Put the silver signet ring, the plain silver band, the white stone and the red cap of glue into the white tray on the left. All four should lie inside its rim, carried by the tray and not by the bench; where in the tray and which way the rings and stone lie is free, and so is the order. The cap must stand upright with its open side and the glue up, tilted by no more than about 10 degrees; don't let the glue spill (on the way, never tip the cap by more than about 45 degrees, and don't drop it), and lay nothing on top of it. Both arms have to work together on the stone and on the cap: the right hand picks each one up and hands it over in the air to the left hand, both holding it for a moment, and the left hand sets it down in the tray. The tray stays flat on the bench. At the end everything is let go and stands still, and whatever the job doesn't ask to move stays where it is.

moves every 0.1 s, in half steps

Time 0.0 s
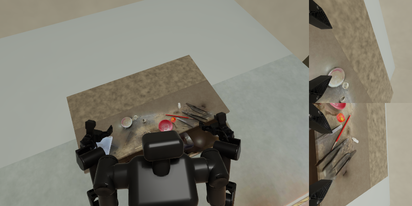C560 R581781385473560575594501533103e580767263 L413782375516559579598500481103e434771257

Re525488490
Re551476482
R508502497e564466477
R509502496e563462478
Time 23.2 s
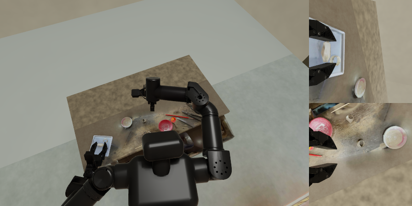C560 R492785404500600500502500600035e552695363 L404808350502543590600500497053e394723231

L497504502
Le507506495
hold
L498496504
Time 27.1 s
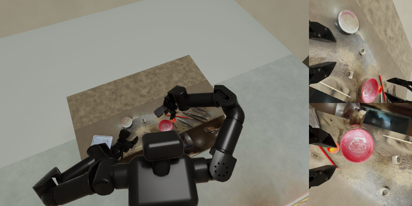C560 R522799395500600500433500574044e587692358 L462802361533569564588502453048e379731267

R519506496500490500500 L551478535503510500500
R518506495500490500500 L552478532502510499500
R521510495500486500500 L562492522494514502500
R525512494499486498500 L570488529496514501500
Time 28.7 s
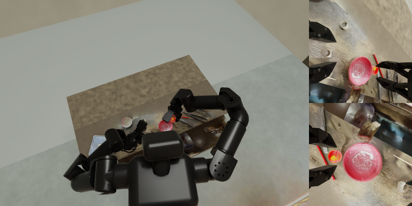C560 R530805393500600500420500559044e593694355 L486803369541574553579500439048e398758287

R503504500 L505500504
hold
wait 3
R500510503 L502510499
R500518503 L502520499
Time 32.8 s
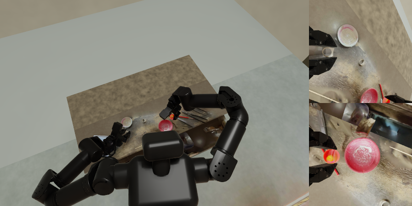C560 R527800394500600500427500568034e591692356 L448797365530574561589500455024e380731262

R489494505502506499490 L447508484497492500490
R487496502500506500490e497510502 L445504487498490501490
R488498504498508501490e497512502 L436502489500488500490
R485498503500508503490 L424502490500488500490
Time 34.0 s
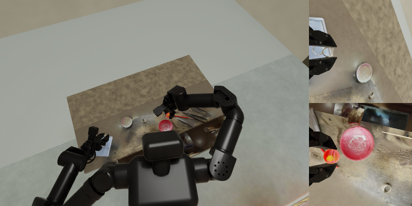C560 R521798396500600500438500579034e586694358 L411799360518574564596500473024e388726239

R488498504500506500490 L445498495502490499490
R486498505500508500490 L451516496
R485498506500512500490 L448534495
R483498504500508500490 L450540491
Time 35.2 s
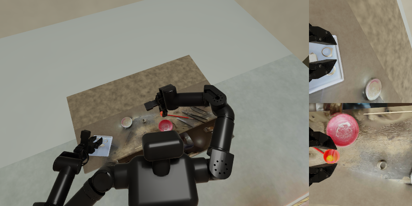C560 R510797399500600500461500592034e575698362 L399806358516575564597500476036e390727238

R477498506500514500490 L521450512504500499500
R477498506500514500490 L540448518e509518499
R483498504498510501490 L540458518e508520501
R485498503498508501490 L546468531510496500500
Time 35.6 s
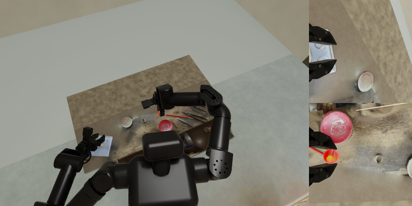C560 R506797400500600500469500595034e571699363 L405799360515574566597501477036e391729238

R486498505500510500490 L559484532512494499500
R483498504500510500490 L577492529511496495500
R488498504e493516500 L549492522508498497500
R490498502501506502490e496518501 L549492522509498496509
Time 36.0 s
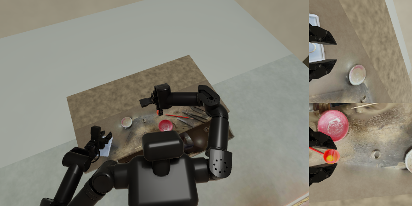C560 R504796401501600500474500597034e568701363 L416798365514570570598501480037e392734240

R486500500500508503490 L558494527510494498509
R484500502498510501490 L575496530512496496507
R488500504500506500490 L551492523509498499500
R490500502500506500490 L548492523508498497507e521540512
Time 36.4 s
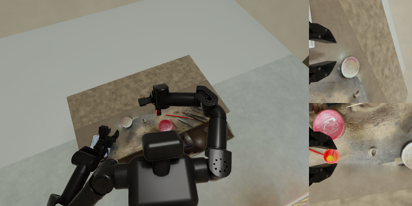C560 R502797402500600500479500598034e565703363 L427798369512566574598502483045e395740242

R488498504500510500490 L560492529510496498507e527550518
R483498504498510501490 L576490535512494496505
R488498504498506501490 L551490523509496496500
R491498504500508500490 L551490523509498496507
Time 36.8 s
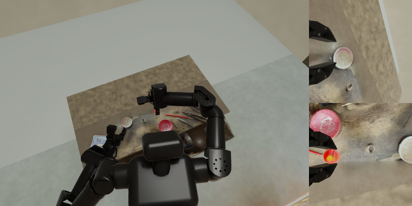C560 R499796403500600500484500599034e562703363 L437797373510561578599502486051e400748246

R488498504500510500490 L558494527510496498506
R482498503498510501490 L576494532512496496505
R490500502 L549492524508496497500
R490500502501506502490 L551492523508496497507
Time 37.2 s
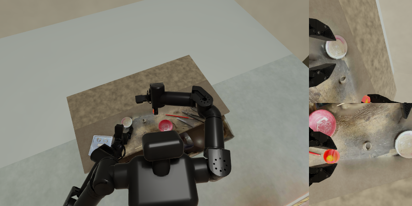C560 R497796403500600500490500599034e559704363 L448797377508557582599502489057e405756250

R490498502500508500490 L557492529510494498506
R484498502498510501490 L578494531511496495505
R490498502500506500490e489514498 L551494523508498497500
R491500501500506500490 L551492523508498497500
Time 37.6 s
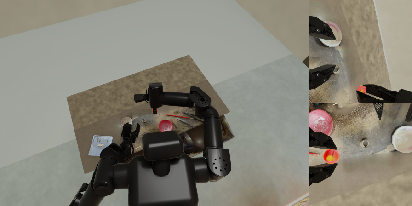C560 R495796404501600501495500600034e557706363 L459797382506552585600502492062e412762254

R487502499498506501490 L557492529510494498500e555536520
R486500500498508501490 L575494530511494495500e568540523
R491498501 L551494520507496495500
R491498501500504500490 L549492522508498497500
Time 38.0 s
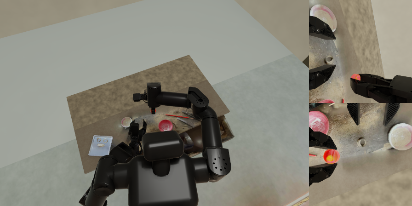C560 R493796404501600500499500600034e554707363 L469797386504547588600501495062e421768258

R492500503500506500490 L557492529510496498500
R491500501500506503490 L575496530509496496500
R496500501 L549494522508496497500
R498504501 L551492520
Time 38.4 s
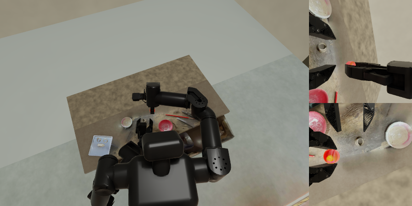C560 R492796404500600500501500600034e553708363 L480797390502543590600500498062e430772263

R501510502 L559496525
R501512502 L566494524
R500512500 L546492538
R500512500 L531496547e514510558
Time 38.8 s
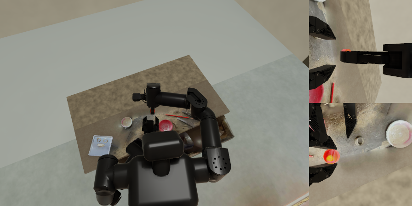C560 R492798404499600500502500600034e553709363 L490798395502543590600500498062e437774269

R500512500 L519494548e504508561
R501508502 L511490544
R501506502e493494500 L504492537
R501504502e493494500 L503494529
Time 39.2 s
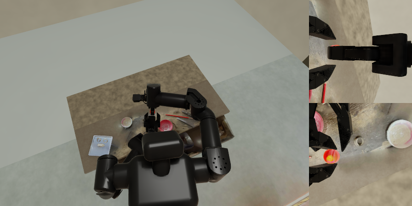C560 R492800404499600499502501600034e552710362 L492798402502542591600500498062e437775278

R501500504 L500494524e485498535
R501500504 L502494520e481498535
L498492521
L500494517
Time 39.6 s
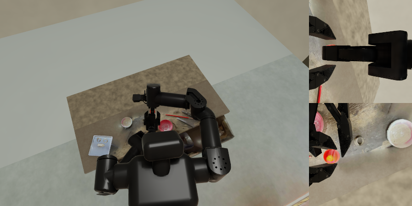C560 R492800404499600500502500600034e552709363 L492798405502542591600500498062e435775283

R500502503 L500494514
L502494516e487496526
L502494513e482496527
L498494511
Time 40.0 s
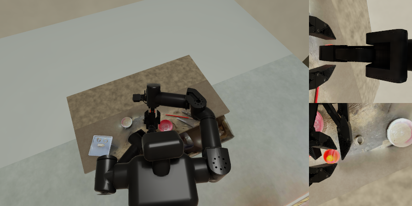C560 R492800404499600500502500600034e552709363 L492798407502542591600500498062e434775286

L501494504
L500496503
L500496503
L500496503
L501496502
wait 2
L500498500500500500486
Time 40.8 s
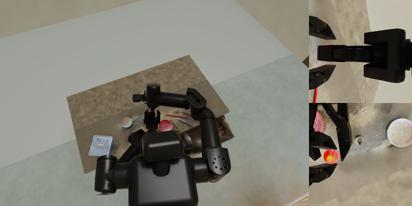C560 R492800404499600500502500600034e552709362 L492798408502542591600500498061e433774286

L502498499500500500486
L502498499500500500460
L500500500500500500460e493498507
L500500500500500500460e493498507
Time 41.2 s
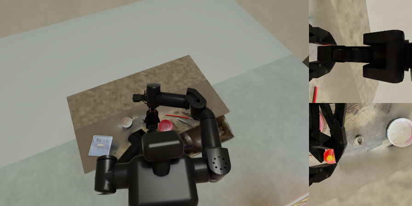C560 R492800405500600500502500600034e552709362 L492797408501542591600500499034e433774287

L503500500500502500467
L502500499500500500467
L502500499500500500467
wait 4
R500498500500500500514
R500496500500500500513
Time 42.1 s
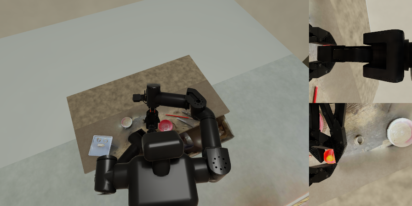C560 R492800404500600500502500600037e552709363 L492798407502542591600500498034e433774287

R500486500500500500511
R501478502502500499505 L497500502
R502456503 L497500502e485496513
R504440502 L497500502e483494517
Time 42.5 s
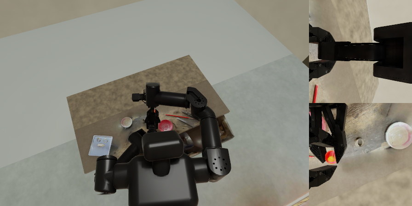C560 R492795404500600500501500600045e552706363 L493797407502542591600499498034e432774288

R503436505 L497500502
R505442507
R505466507 L485500489
R505486507 L469500477
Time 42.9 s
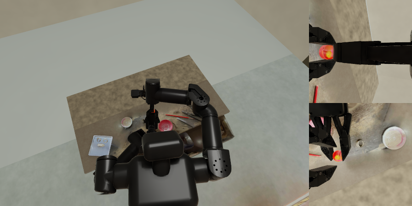C560 R491786404500600501501499600045e553700363 L491797406502542591600500498034e429773287

R506498501 L450504464
R506500501 L442506455
R506500501 L445506456
R505500504 L446506455
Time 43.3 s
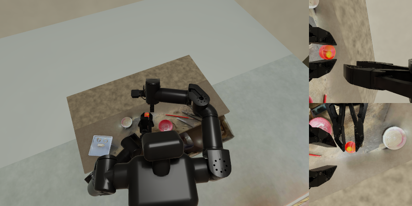C560 R492786404500600501501499600045e553700363 L481797399502541591600500498034e419771280

R504500502e497488500 L442506453
Re496488501 L437508449
R502496506 L457508464
L459508466e468476459
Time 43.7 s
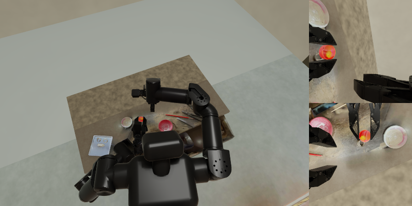C560 R492785405500600501502499600045e553699363 L471797392502541591600500498034e409765271

L451502458e463468450
L437506449
L459510463
L459510463
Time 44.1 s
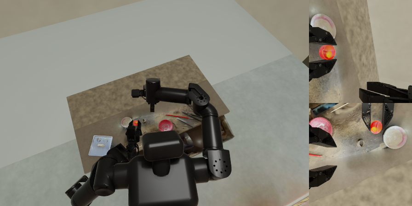C560 R492786405500600501502499600045e553699363 L462797384502541591600500498034e402759263

L451504458
L438506450
L459510463
L459510463e473456468
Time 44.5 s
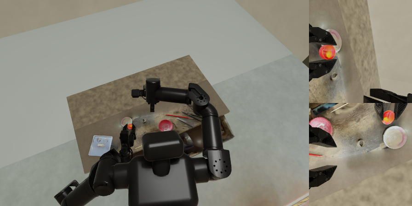C560 R492785405500600501502499600045e553699363 L452797378502541591600500498034e394749257

L450504457e467444464
L439508448
L461512462
Re496488501 L461512462
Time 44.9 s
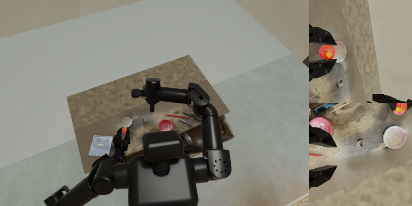C560 R492786404500600500502500600045e553699363 L443796370502541591600500498034e388739252

Re494488499 L448506458
R503498505 L439510448
L460514460e484452484
R499502496 L460514460e489454481
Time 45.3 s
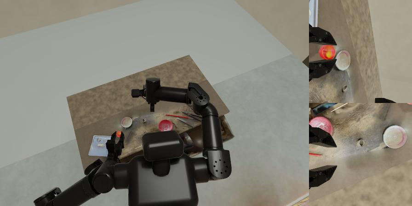C560 R492785405500600501501499600045e553697363 L434796363502541591600500497034e383728249

L446506458
L437510449
L460514460
L458516458
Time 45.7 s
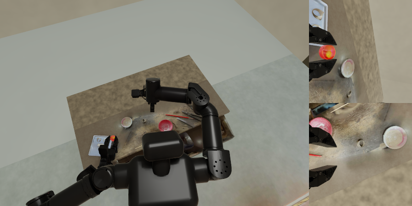C560 R492786404500600501502499600045e553697363 L425796356502541591600500497034e382718246

L448506458
L434510448e517458454
L454510462e517474461
L450510464497494500490
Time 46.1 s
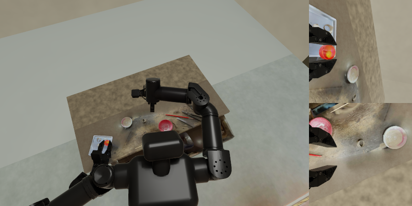C560 R492786404500600501502499600045e553697363 L416797349503542591600500497034e384712240

L446504462
L437510456
L453510467
L469522480e511506485
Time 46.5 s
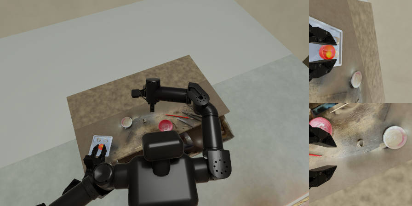C560 R492786404500600501502499600045e553697363 L407799342503542591600500497034e386708236

L480530489e510522490
L482528495
Re494490499 L488520501
Re494490499 L490518500
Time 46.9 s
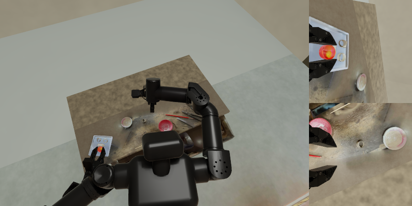C560 R492786404500600500502500600045e553697363 L405804340502543590600500497034e387712235

R502498506 L491514501
L491510501
L492508503
L491510501
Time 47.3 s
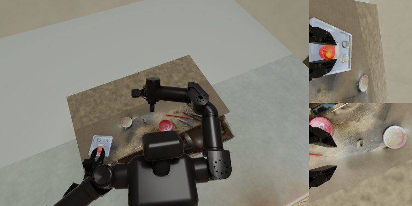C560 R492785405500600501502499600045e552696363 L404807339502543590600500497034e388714235

L492510503
L494508502
L495502503
L495500503
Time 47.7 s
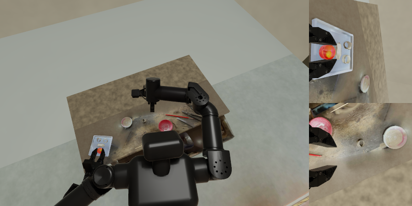C560 R492786404500600501502499600045e552696363 L404808339502542591600500497034e388715235

L495498503
L496498505
L498498504
L497500502
L498500504
hold
